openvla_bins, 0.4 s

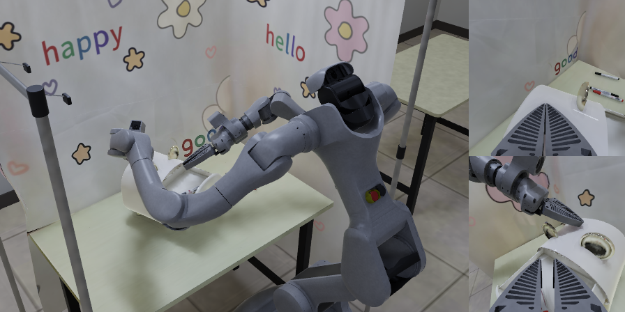R -165 30 1870, -81 58 -3, -24 -29 93, 22. L -311 -1 1916, 9 12 99, 99 7 -10, 0. Camera 1332, 0 -83 -56

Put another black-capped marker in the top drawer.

145 114 155 133 146 182 48 128 128 128 128 128 128 0
